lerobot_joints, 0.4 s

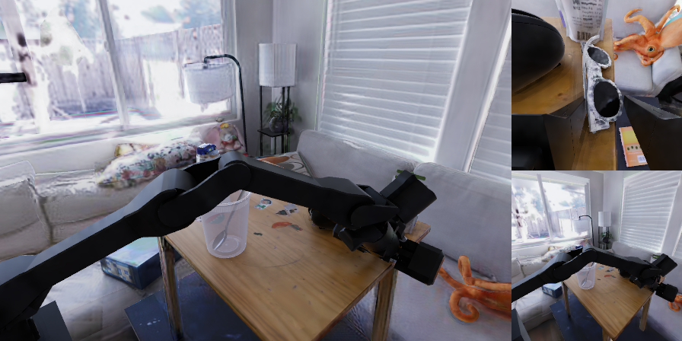R joints -33 154 131 -26 -23 -23, 586 -301 14, 72 0 -69, -2 -100 -1, 42. Camera 60 -449 402, 64 66 -39, 71 -70 -1
{"j1.pos": -33.0, "j2.pos": 154.1, "j3.pos": 131.4, "j4.pos": -26.2, "j5.pos": -22.9, "j6.pos": -23.1, "grip.pos": 49}

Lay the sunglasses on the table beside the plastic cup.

{"j1.pos": -33.1, "j2.pos": 154.1, "j3.pos": 131.3, "j4.pos": -26.0, "j5.pos": -22.9, "j6.pos": -23.1, "grip.pos": 39}
